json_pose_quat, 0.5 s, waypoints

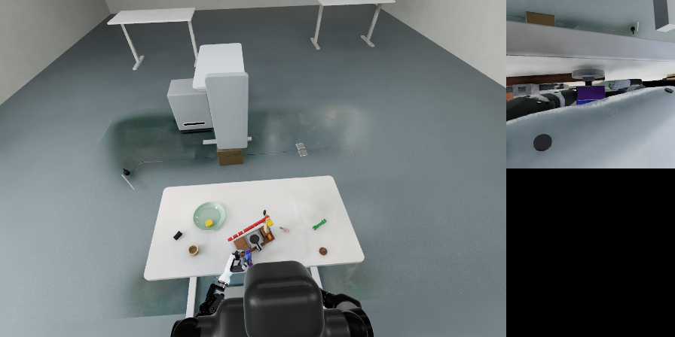R 302 50 33, 78 43 -46, -45 89 7, 22, tips -26 118 185, -32 166 206, -38 125 157, -59 130 148, -79 136 140. L 338 70 88, 25 -94 22, 97 24 -6, 26, tips 10 116 196, 12 177 203, 23 127 151, 45 133 146, 66 138 140. Camera -45 34 1238, 65 -2 -76, -5 -100 -2
{"right": {"position": [0.302, 0.050, 0.033], "rotation": [0.498, -0.182, 0.835, 0.148], "gripper": 0.022, "thumb": [-0.026, 0.118, 0.185], "index": [-0.032, 0.166, 0.206], "middle": [-0.038, 0.125, 0.157], "ring": [-0.059, 0.130, 0.148], "little": [-0.079, 0.136, 0.140]}, "left": {"position": [0.338, 0.070, 0.088], "rotation": [0.605, 0.365, 0.506, -0.495], "gripper": 0.026, "thumb": [0.010, 0.116, 0.196], "index": [0.012, 0.177, 0.203], "middle": [0.023, 0.127, 0.151], "ring": [0.045, 0.133, 0.146], "little": [0.066, 0.138, 0.140]}}

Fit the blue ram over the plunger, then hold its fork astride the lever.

{"right": {"position": [0.307, 0.051, 0.033], "rotation": [0.496, -0.179, 0.837, 0.149], "gripper": 0.000, "thumb": [-0.026, 0.117, 0.185], "index": [-0.032, 0.165, 0.206]}, "left": {"position": [0.335, 0.067, 0.088], "rotation": [0.602, 0.366, 0.503, -0.501], "gripper": 0.000, "thumb": [0.010, 0.115, 0.197]}}
